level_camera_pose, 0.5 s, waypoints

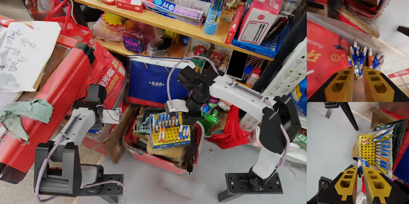R 115 829 375, -32 91 -25, -18 20 96, 10. L -242 887 413, -19 93 31, 4 32 -95, 15. Camera 959, 0 87 49, 100 0 0
R529707344468591475482520596010 L440722353481593531504532405015

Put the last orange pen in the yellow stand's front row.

R528707344467591474482521596000 L440723350479594527513530405014
